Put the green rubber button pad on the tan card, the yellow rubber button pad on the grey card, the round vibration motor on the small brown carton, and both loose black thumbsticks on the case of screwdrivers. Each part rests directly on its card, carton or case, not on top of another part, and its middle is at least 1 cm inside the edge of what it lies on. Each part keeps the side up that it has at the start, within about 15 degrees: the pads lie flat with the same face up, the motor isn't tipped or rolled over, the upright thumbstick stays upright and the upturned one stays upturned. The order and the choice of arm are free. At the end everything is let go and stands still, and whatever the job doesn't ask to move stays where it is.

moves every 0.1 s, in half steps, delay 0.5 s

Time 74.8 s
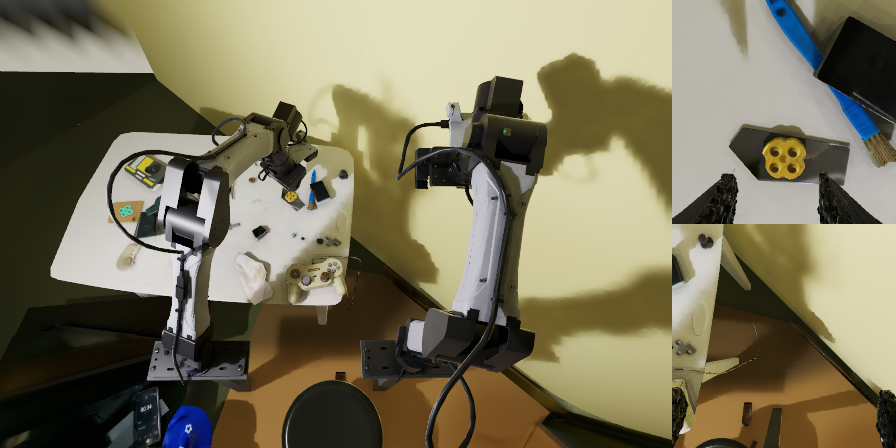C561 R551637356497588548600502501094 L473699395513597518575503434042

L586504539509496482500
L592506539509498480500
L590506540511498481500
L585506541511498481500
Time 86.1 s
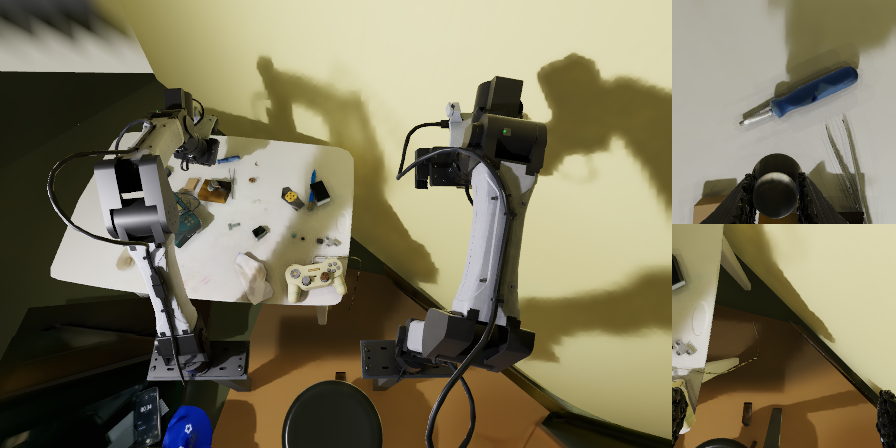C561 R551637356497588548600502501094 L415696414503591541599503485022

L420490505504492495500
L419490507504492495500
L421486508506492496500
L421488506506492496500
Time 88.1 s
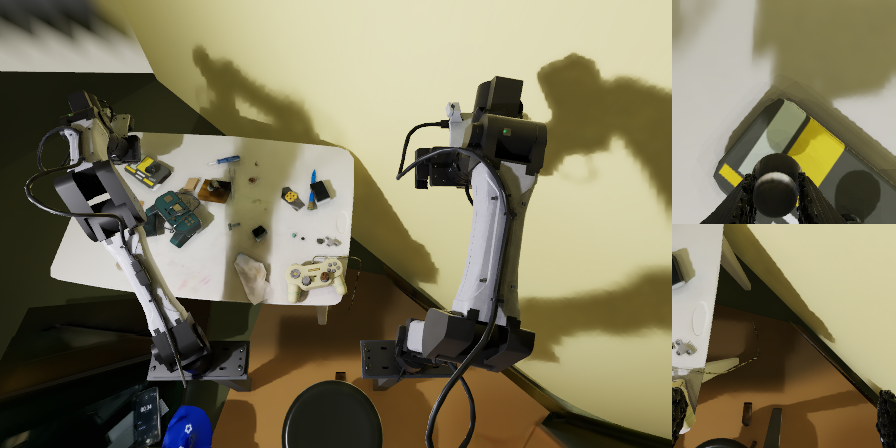C561 R551637356497588548600502501094 L363702417493591540599502512022

L500502506504502495500
L500496506506502496500
L499488508506502496500
L499486508508502496500
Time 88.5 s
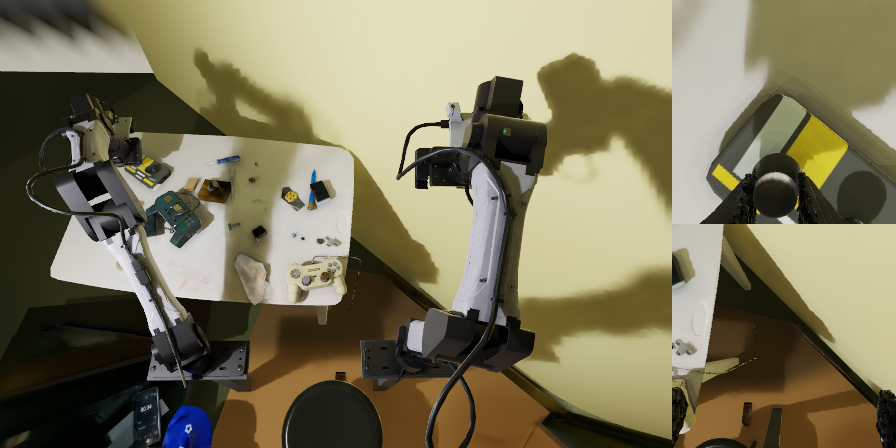C561 R551637356497588548600502501094 L363704417494592539599502512022

L499486508508502496500
L500488506506502496500
L498488506505502498500
L496488505
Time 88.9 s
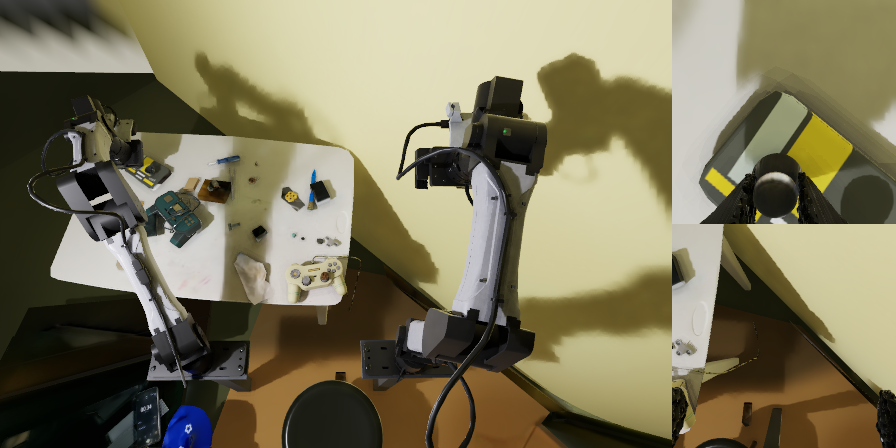C561 R551637356497588548600502501094 L363706417494592538599501512022

L497490503
L499494502
L499494502
L499494502
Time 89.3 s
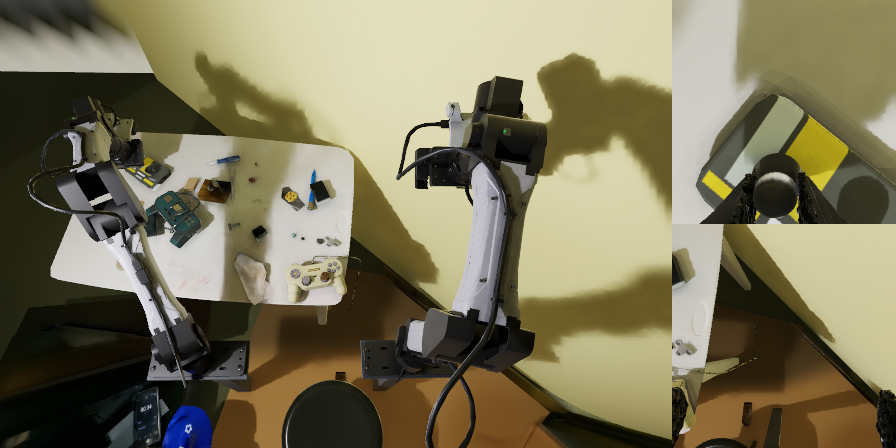C561 R551637356497588548600502501094 L363706417496592539599500512022

L499494502
L499496502
L499496502
L499496502
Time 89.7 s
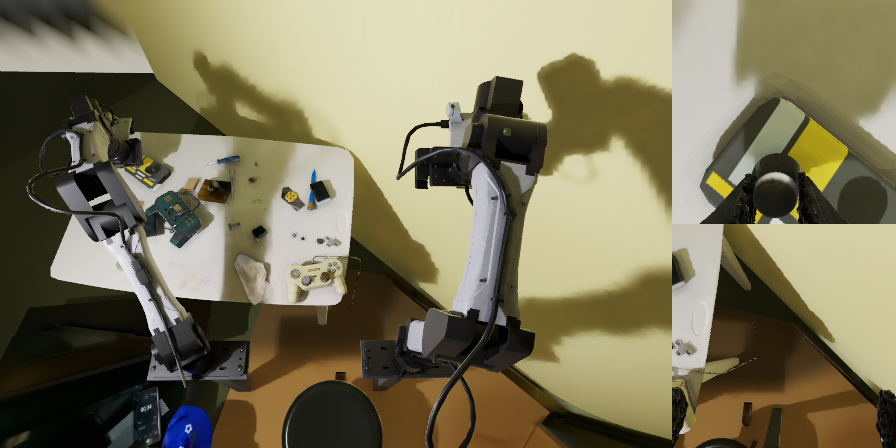C561 R551637356497588548600502501094 L363705417496591540599499511022

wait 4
L501500498500500500520
L501500498500500500520
L501500498500500500511
hold
hold
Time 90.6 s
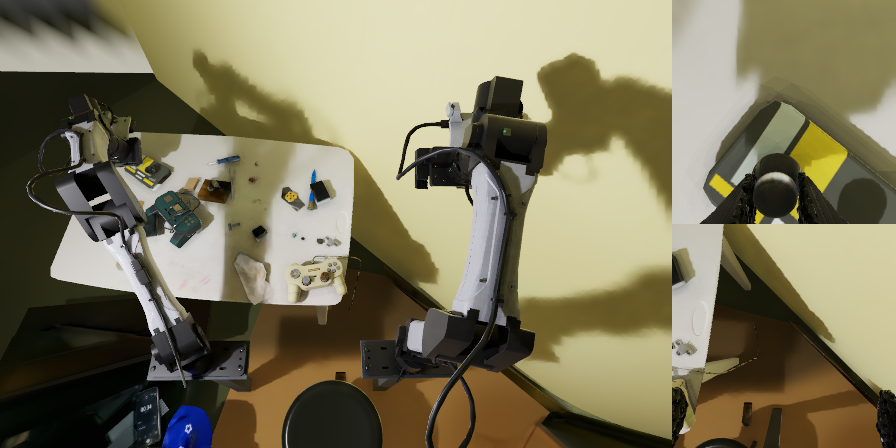C561 R551637356497588548600502501094 L363704418496591541599499511022

hold
L501480498504500501500
L500460500506500502500
L499430496511500506500
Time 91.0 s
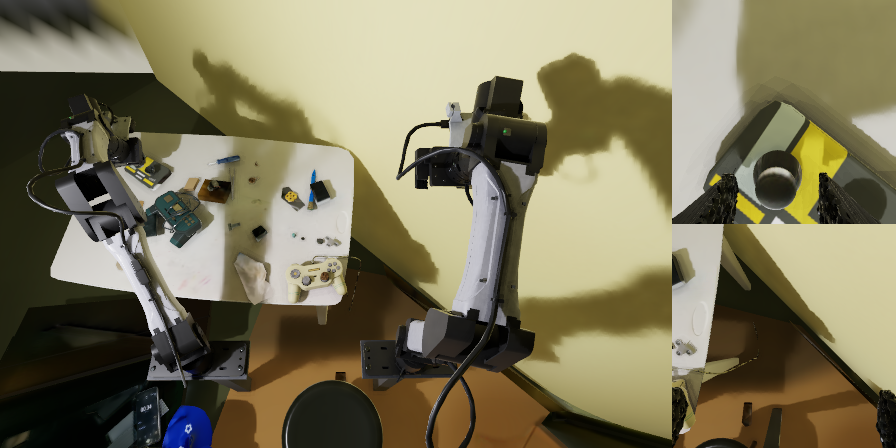C561 R551637356497588548600502501094 L363704418496591541599499511041

L499394496518500509500
L500368483521500512500
L497358480525500513500
L495364473527500514500
L494376468525500513500
L494414481520500509500
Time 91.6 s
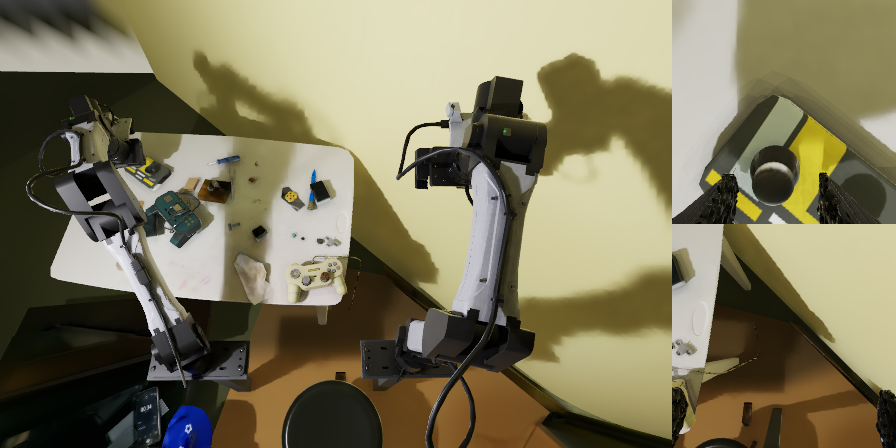C561 R551637356497588548600502501094 L363704416496591540599499511041

L493444495514500507500
L495472507509502503500
L499486504506502502500
L499486504506502502500
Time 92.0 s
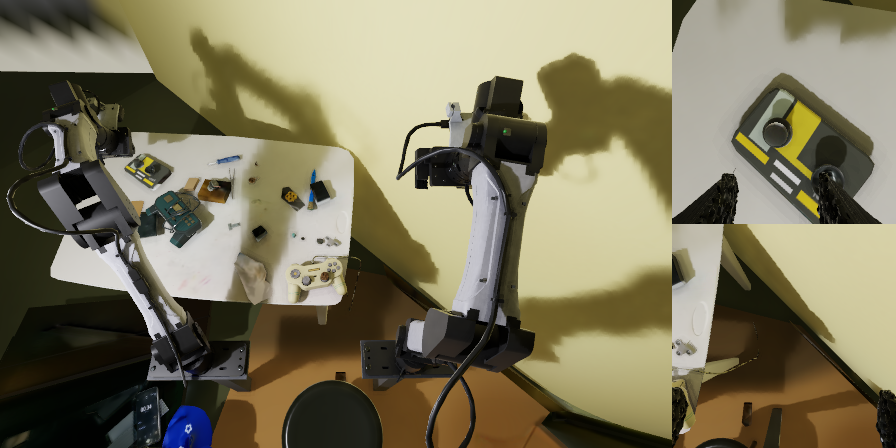C561 R551637356497588548600502501094 L364686412492587548599503511041

L499486504506500500500
L499486504
L497486503
L497484501
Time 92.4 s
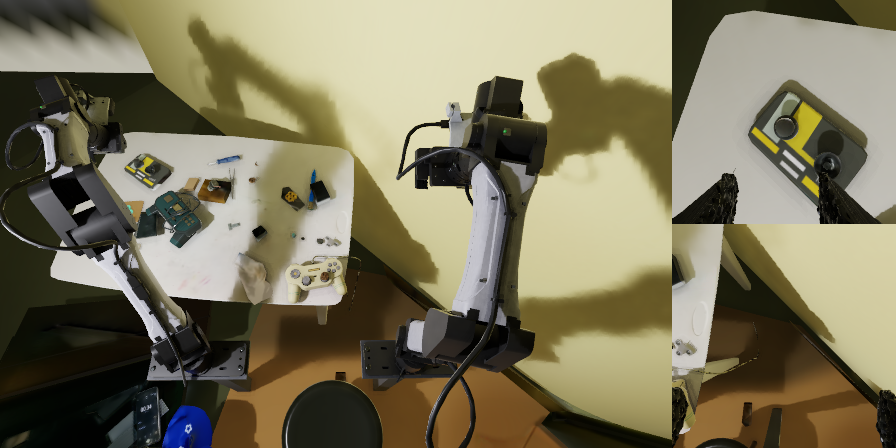C561 R551637356497588548600502501094 L363679410489585552599505512041

L498486499
L500488500
L502494501
hold
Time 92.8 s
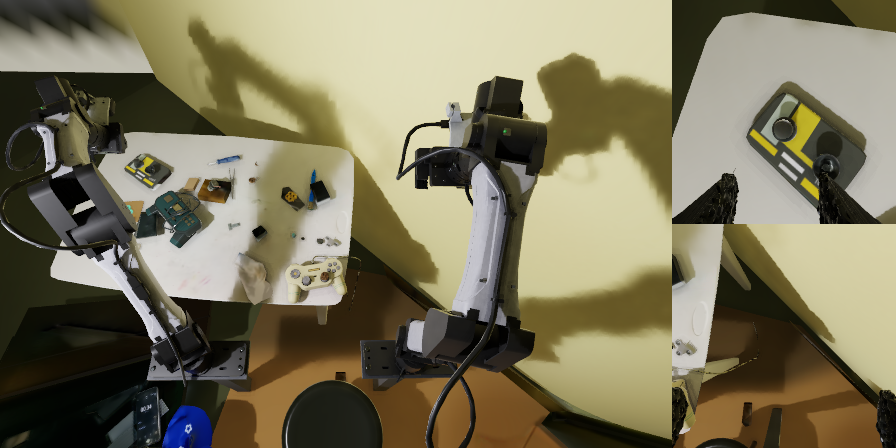C561 R551637356497588548600502501094 L364679410490584553599505511041

hold
hold
hold
hold
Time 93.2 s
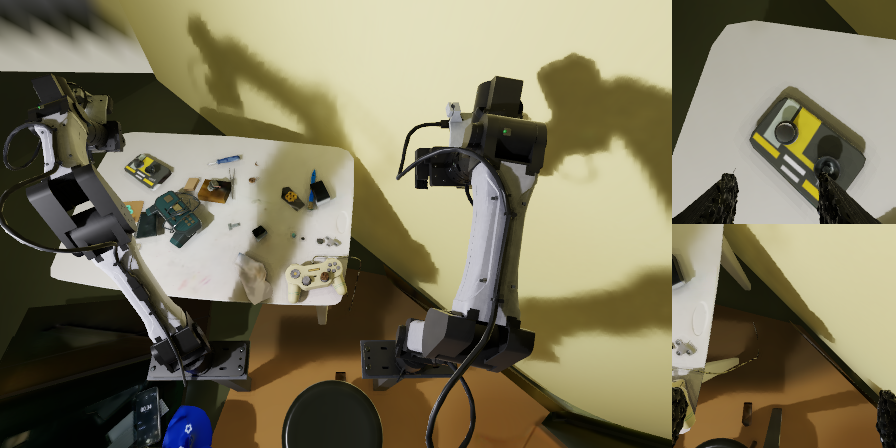C561 R551637356497588548600502501094 L363677410489583555599505511041

hold
hold
hold
hold
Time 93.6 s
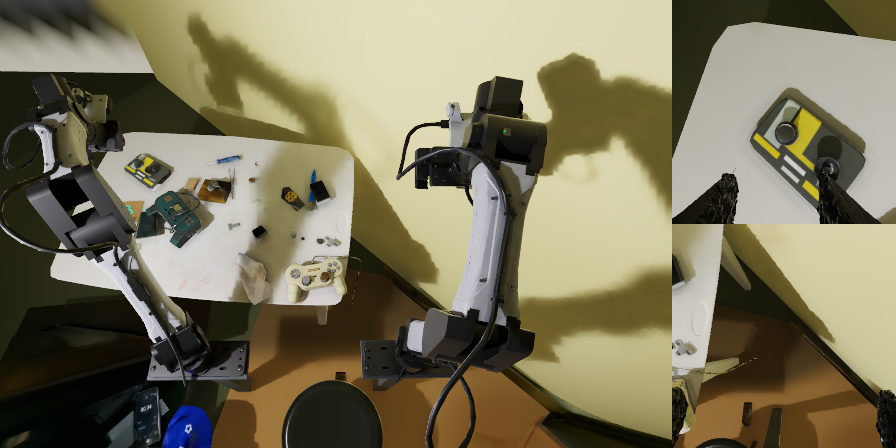C561 R551637356497588548600502501094 L363677410489583555599505511041

hold
hold
hold
hold
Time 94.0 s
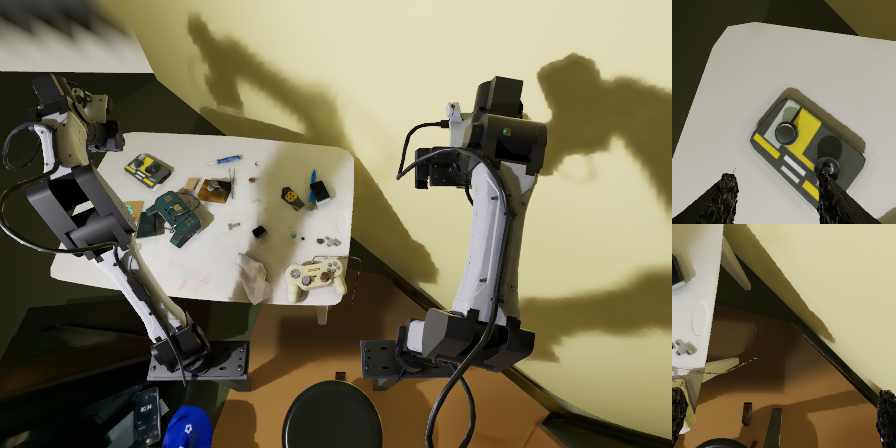C561 R551637356497588548600502501094 L363677410489583555599505511041

hold
hold
hold
hold
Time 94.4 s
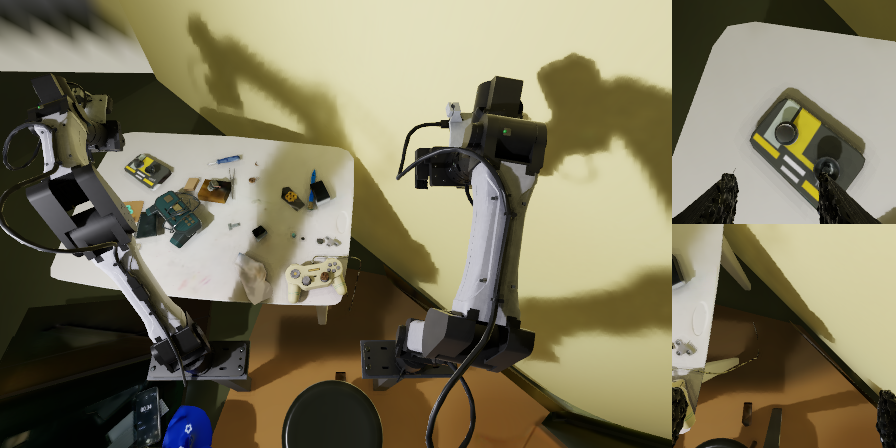C561 R551637356497588548600502501094 L363677410489583555599505512041

done
